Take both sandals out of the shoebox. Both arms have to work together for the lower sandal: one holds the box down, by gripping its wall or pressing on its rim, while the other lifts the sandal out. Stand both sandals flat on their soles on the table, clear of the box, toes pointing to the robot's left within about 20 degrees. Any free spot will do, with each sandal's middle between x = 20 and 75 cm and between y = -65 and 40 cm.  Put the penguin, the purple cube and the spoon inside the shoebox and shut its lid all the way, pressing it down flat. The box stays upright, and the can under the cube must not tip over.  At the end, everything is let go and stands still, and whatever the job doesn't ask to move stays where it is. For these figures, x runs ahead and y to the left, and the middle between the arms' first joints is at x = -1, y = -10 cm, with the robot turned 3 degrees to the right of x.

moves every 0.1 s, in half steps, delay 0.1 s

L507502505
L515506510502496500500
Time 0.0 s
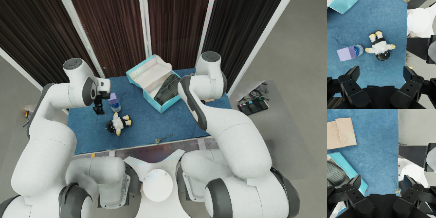C563 R548704368501600501508501400085e555620249 L423702360502600503509502400085e431620240

L537516525506492499494
L551524537508490499494
L559526540508490499492
L555524540506488499500
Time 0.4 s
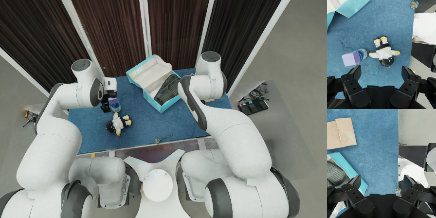C563 R548704368501600501508501400085e555620249 L432706366502600508515507401078e431618244

L553522540506488499493
L555524540508490499500
L557524540508490499493
L555522538508488499500
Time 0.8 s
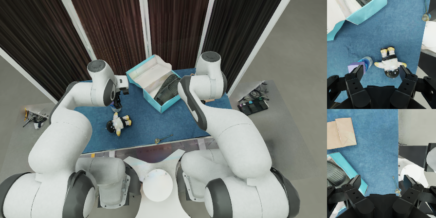C563 R548704368501600501508501400085e555620249 L444711374502599514524513404069e432615251

L555522540508488499492
L557522542508488499495
L555524540506490499493
L555524540506490499500
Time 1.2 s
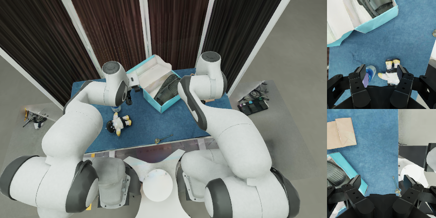C563 R548704368501600501508501400085e555620249 L454715381502598519531518407061e434613259

L553522542508488501493
L553524542508488501495
L553524542508488499494
L551524541508488499500
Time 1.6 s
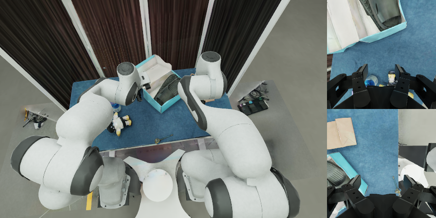C563 R548704368501600501508501400085e555620249 L467720390500597525540523411052e437612271

L551522541508490501500
L555522540508490501500
L553522542508488499500
L553524542508488499500
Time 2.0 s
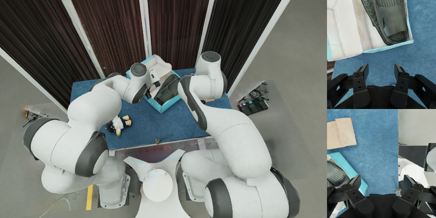C563 R548704368501600501508501400085e555620249 L478724398498595531547528416051e438612284

L553524542508488501495
L555524544508488501495
L553524542508488499495
L551522541508488499500
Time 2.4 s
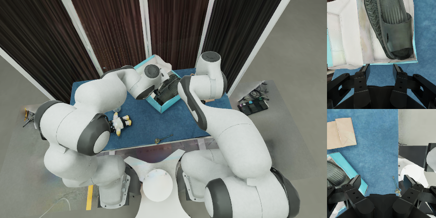C563 R548704368501600501508501400085e555620249 L490729406496593536554532422045e438615298

L553522542508490501500
L557522542508490501500
L553524542508488501500
L545522537508490501500
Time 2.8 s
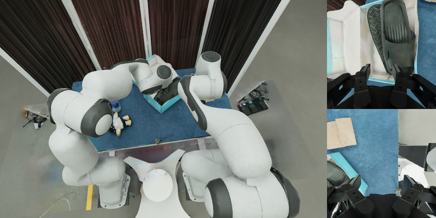C563 R548704368501600501508501400085e555620249 L501734414493591541560536429044e438620311

L531512526506492501500
L520508519504494499500
L514506516
L518510515502498500500
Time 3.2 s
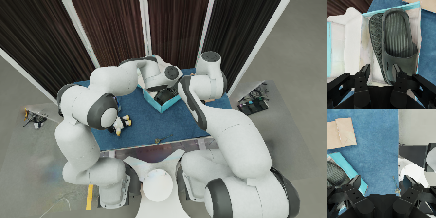C563 R548704368501600501508501400085e555620249 L506736418492590544563538432044e440624318

L520510515502496500500
L516508514504496501500
L514508514502496500500
L511508512
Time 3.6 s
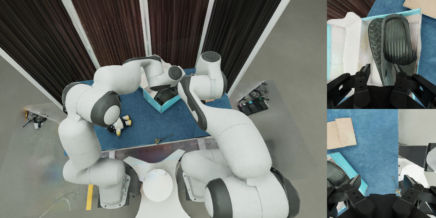C563 R548704368501600501508501400085e555620249 L509737420491589545564539434044e442626321

L511506510502498500495
L511504510504498501495
L511506510
L509506507500496500500
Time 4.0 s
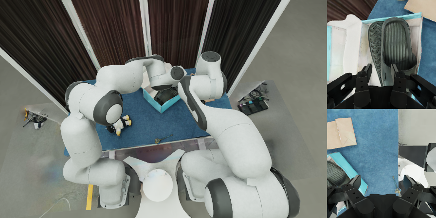C563 R548704368501600501508501400085e555620249 L512738422490588546565541436039e443627323

L503504506
hold
hold
hold
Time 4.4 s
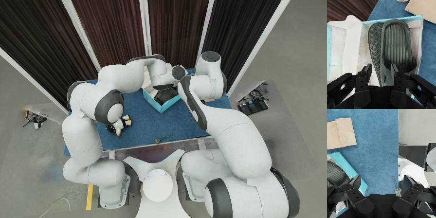C563 R548704368501600501508501400085e555620249 L512739423490588546566540437039e444629324

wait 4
L499518506
L498534514
L496552526
L498550528502502500500
L499534522
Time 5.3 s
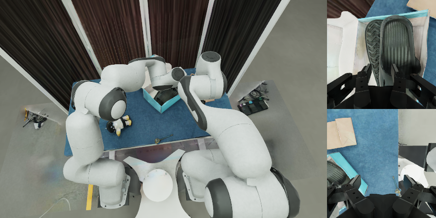C563 R548704368501600501508501400085e555620249 L511748427489589545566540436039e445633329

L500520514
L498514512
L498520512
L501522510
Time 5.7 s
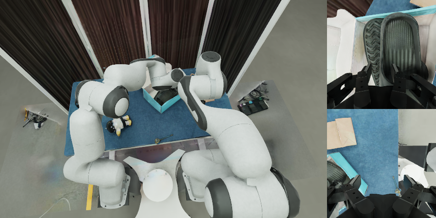C563 R548704368501600501508501400085e555620249 L511752429489588545565541436039e446636332

L501516510
L499512510
L499512508
L499512508
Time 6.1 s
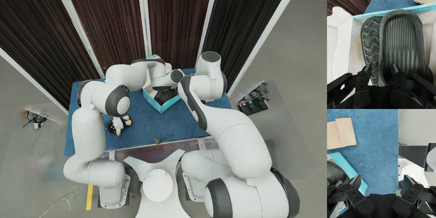C563 R548704368501600501508501400085e555620249 L511755431489588545565541436039e446638334

L501510508
L501510508
L501508504
L500504502500500498461
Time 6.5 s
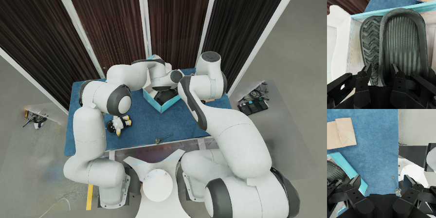C563 R548704368501600501508501400085e555620249 L511758432489588546565541436039e447640336

L498500502500500498461
L498500502500500500463
L498500502500500500472
L498502500500502500481
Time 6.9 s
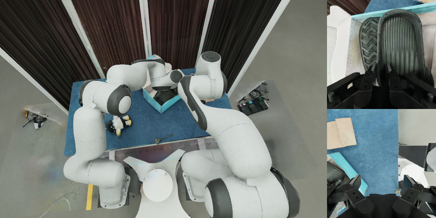C563 R548704368501600501508501400085e555620249 L510757433489588546566541437010e447640336

L501506496500502498490
L501506496500500498493
L500504498500500500494
L500504498500500500494
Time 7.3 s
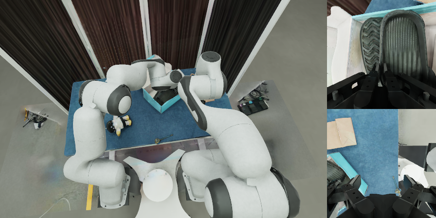C563 R548704368501600501508501400085e555620249 L511757432490588546565541436006e446640336

L500504498
L500504498
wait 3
L498490502503500496494
L495480505507500491494
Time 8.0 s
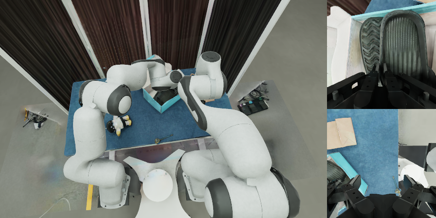C563 R548704368501600501508501400085e555620249 L511757432490588546566541436005e446639335

L494456513512500484494
L493434519517500482494
L500412518512500489494
L509406511506500497494
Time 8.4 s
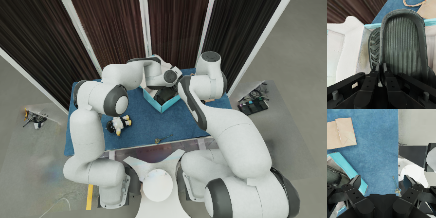C563 R548704368501600501508501400085e555620249 L510747435500584554570538440005e443634331

L510394503
L498388498
L455406492496506501494
L420428491492510503494
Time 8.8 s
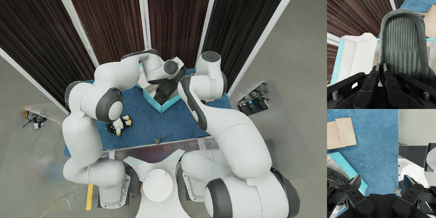C563 R548704368501600501508501400085e555620249 L509726435500584554569539439005e440627323

L410456492490510501494
L430464492494510501494
L449468489494510503494
L441470492494508503494
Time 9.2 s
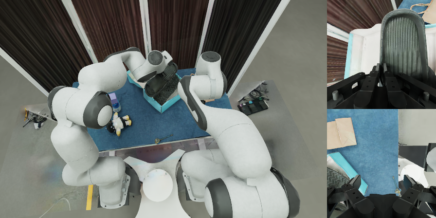C563 R548704368501600501508501400085e555620249 L494720435503587550565536433005e435621315

L430472494494508501494
L430478492496510501494
L435482491496510501494
L435484491494508503494
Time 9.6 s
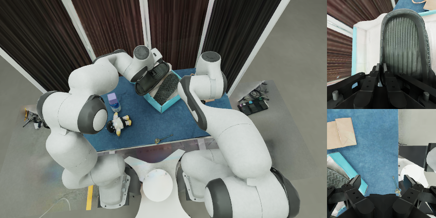C563 R548704368501600501508501400085e555620249 L478716433504589545559534427005e432618308

L434486493494508501494
L432490493494508501494
L430492492495510503494
L435494491494510503494
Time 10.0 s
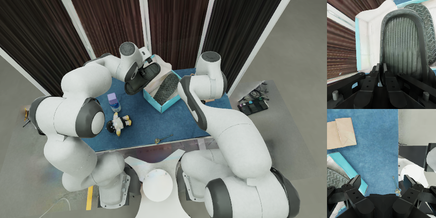C563 R548704368501600501508501400085e555620249 L465715433505591541555532423005e430616304

L434492493494508501494
L432492493494508501494
L432492493495508503494
L434492493495508503494
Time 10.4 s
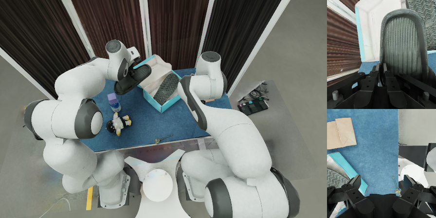C563 R548704368501600501508501400085e555620249 L449715431506593536550529418005e429615301

L434492493496508501494
L432494493494510501494
L432492493494510501494
L436490495494508501494
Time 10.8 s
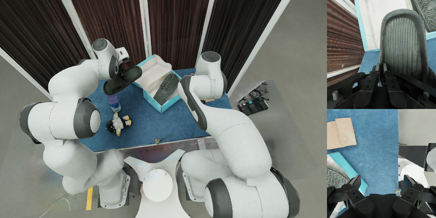C563 R548704368501600501508501400085e555620249 L434715430507595532544526414005e427615300

L436490495496508501494
L434494495494510503494
L434494495494510503494
L434494497494508501494
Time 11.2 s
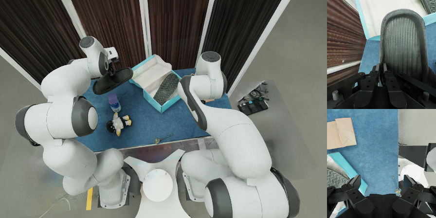C563 R548704368501600501508501400085e555620249 L420715429507596527539523411005e424615301

L436502499496508501494
L436510497494510501494
L438514498494510501494
L438520498494510503494
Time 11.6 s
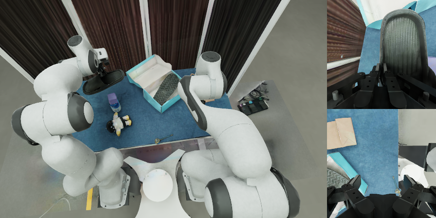C563 R548704368501600501508501400085e555620249 L405718428507597523533519408005e420617304

L444528498494510503494
L450534499494510503494
L454540500494510501494
L458544498496508501494
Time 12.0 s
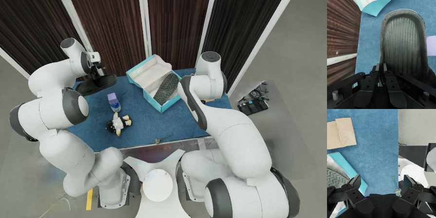C563 R548704368501600501508501400085e555620249 L395725427507598518527515405005e415619309

L462548499495508503494
L462548501495508503494
L462548501494510503494
L461550503496510501494
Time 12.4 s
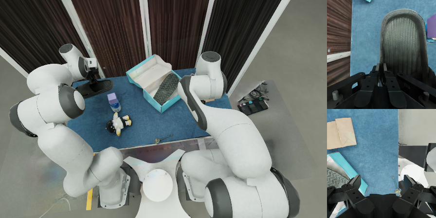C563 R548704368501600501508501400085e555620249 L387737426506599513522511403005e409623314

L461550503495508503494
L462550501495508503494
L462548501494508503494
L467552504496508501494
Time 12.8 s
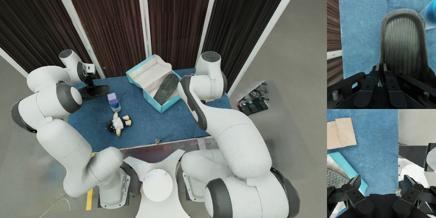C563 R548704368501600501508501400085e555620249 L378751425505600508515507401005e402630321

L473556504498506502494
L479556505498504502494
L487528504
L493520505
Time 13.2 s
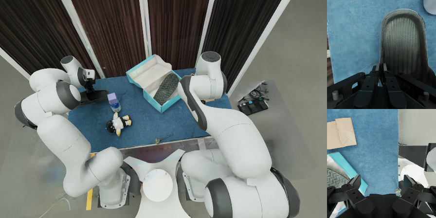C563 R548704368501600501508501400085e555620249 L374763425505600505512505401005e398636327

L497522504
L498536502
L497530504
L497514506
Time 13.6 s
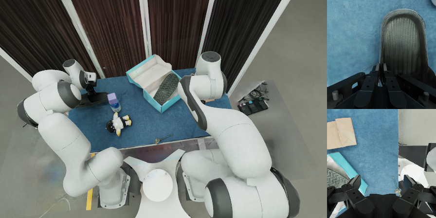C563 R548704368501600501508501400085e555620249 L374770425505600505512505401005e397639329

L497506506
L497508506
L497504504
L497504504
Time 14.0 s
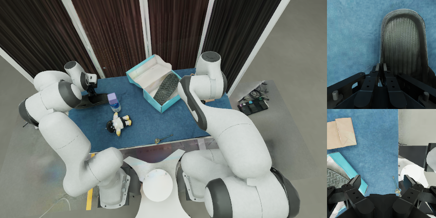C563 R548704368501600501508501400085e555620249 L373773425505600505512505401005e396641331

L499504504
L499508504
L499504506
L497498506500502502529
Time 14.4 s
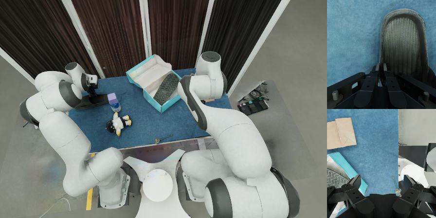C563 R548704368501600501508501400085e555620249 L374775425505600505512505401005e396642332

L497496504500502500529
L497496504500500500528
L500494500500500500519
L500496500500500500511
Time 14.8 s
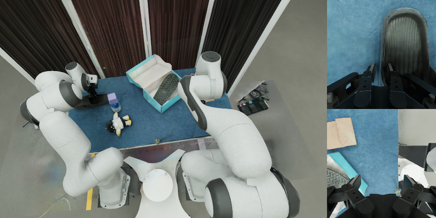C563 R548704368501600501508501400085e555620249 L373775425505600505512505401032e396643332

L500496500
L500494502
L500496502
hold
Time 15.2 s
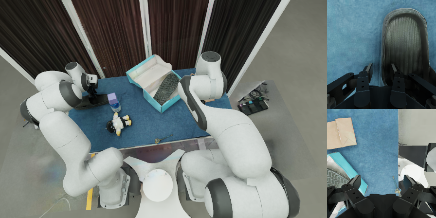C563 R548704368501600501508501400085e555620249 L373775425505600505512505401035e396642332

hold
hold
R491508509500496500500 L500484500
R483516520500492500500 L500466500
R474522529498492500500 L502440498
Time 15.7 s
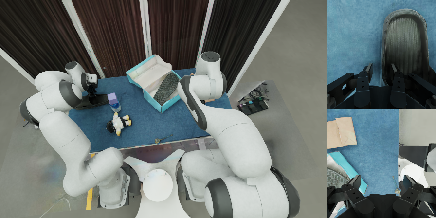C563 R547704368502600501510501400085e556619250 L373773426505600506512505401035e396641331

R474522531498492500500 L503430496
R474520531498490500500 L503428496500500498500
R481514520500492500500 L501454496
R481516520498492500500 L508454497503498494500
